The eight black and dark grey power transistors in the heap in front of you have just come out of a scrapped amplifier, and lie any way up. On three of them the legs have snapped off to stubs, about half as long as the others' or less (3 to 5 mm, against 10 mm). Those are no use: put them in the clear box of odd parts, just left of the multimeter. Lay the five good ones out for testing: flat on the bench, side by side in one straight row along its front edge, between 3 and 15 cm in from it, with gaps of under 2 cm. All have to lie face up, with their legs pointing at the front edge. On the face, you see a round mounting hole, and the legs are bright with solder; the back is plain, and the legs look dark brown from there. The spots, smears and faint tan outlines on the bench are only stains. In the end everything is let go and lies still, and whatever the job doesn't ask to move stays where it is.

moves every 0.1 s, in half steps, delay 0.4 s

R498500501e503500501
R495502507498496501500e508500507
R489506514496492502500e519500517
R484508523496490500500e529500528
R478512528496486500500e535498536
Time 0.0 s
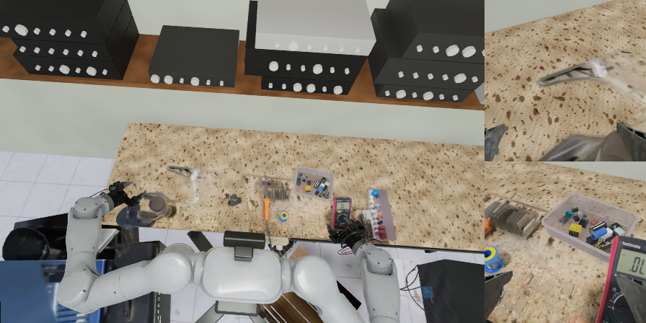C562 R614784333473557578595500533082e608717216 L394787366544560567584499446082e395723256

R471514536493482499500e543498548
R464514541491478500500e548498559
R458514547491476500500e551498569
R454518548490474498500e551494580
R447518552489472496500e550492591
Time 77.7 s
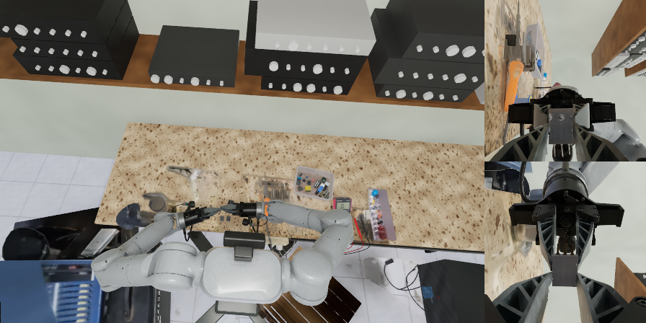C562 R488798348400499504501400502018e602746315 L488798346595501530500400502018e402746274

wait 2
R500500500500500500514
R500500500500500500510
R500500500500500500505
R500500500 L498502501
R500500500 L498502501
R500500500
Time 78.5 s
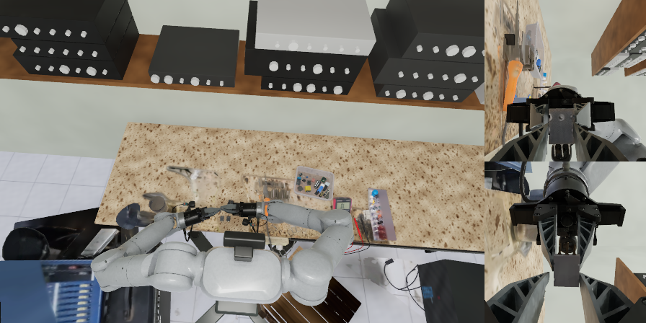C562 R487798348400499504501400502026e602746315 L489797345595500530500400502017e402746274

R512502501 L487504502
R522502500 L477504502
R523512507504500485500 L476514500501500517500
R519520513507498472500 L482522500502500532500
R513512518510496471500 L488520499502502537500
R511514519509494469500 L489520496503502539500
R511514519509494469500 L489520496503502539500
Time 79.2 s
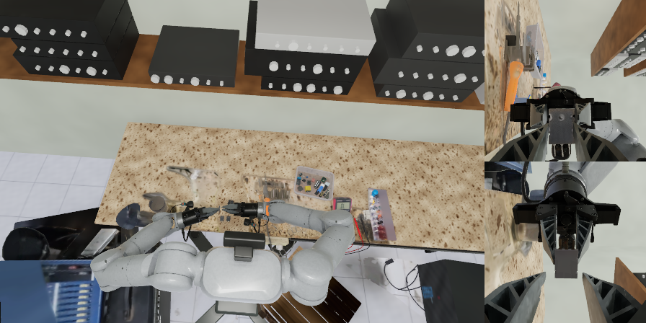C562 R490799348400501504499400502029e603745315 L486798346595502530502400502017e401744274

R509512520510496471500 L491520495503502539500
R509514518510496471500 L490520498503502539500
R509514518510494471500 L491520495502502537500
R509514518509494469500 L489520496502502537500
R506514517509494469500 L491520495503502539500
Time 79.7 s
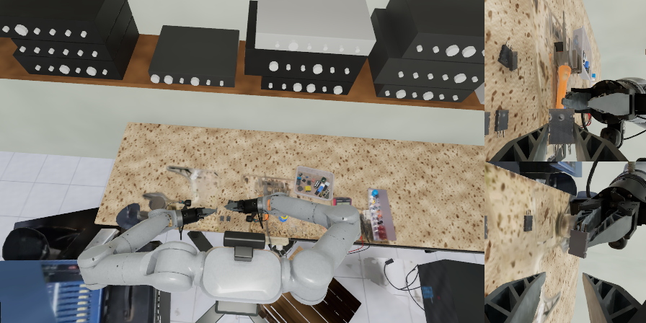C562 R492804351404527501473404495029e606738317 L483804346590531530532405500017e396733275

R505512515510494471500 L493518499503502539500
R505514515509494472500 L494516501504502536500
R505514515509494472500 L492516502504502536500
R504514513509494472500 L494516501504502536500
R499506507505496482500 L503506501502502519500
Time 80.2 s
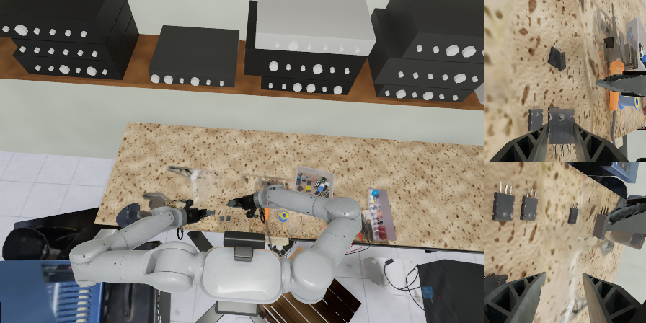C562 R495810356415553501447416486029e605731321 L479811345574560531564423499017e394724277

R499504507506496484500 L504504500501502517500
R504512509506496480500 L494514501503500525500
R502508508505496482500 L502508499503502521500
R502508508506496484500 L502510499501502520500
R504508509505496482500 L499510503502500519500
